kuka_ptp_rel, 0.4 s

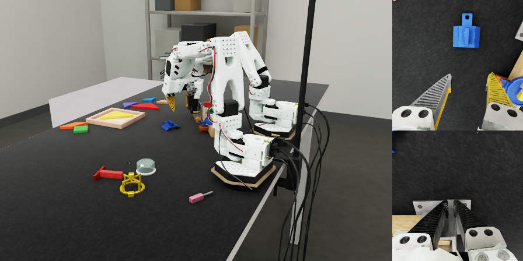R joints 13 36 -16 69 -38, 247 -186 23, 2 1 -100, 57 -82 0, 0. L joints 27 9 3 61 -89, 206 -32 76, 26 -16 -95, -57 -82 -2, 35. Camera -224 738 340, 42 -84 -35, -89 -45 0

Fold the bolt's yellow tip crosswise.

R: PTP_REL {A1 -1.19, A2 -0.67, A3 -0.09, A4 1.48, A5 -0.67}
L: PTP_REL {A1 0.00, A2 0.00, A3 0.00, A4 0.44, A5 0.00}
L: GRIP(36.2)
